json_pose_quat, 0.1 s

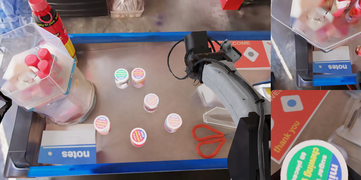R 457 -311 98, 33 -61 -72, -85 -53 6, 51. L 272 291 316, 47 0 -88, -1 -100 -1, 98. Camera 118 -27 711, 41 -1 -91, -1 -100 0
{"right": {"position": [0.457, -0.311, 0.098], "rotation": [0.205, 0.816, -0.439, 0.315], "gripper": 0.051}, "left": {"position": [0.272, 0.291, 0.316], "rotation": [0.005, -0.970, 0.009, -0.244], "gripper": 0.098}}

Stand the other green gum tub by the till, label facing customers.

{"right": {"position": [0.472, -0.347, 0.090], "rotation": [0.237, 0.741, -0.529, 0.338], "gripper": 0.045}}
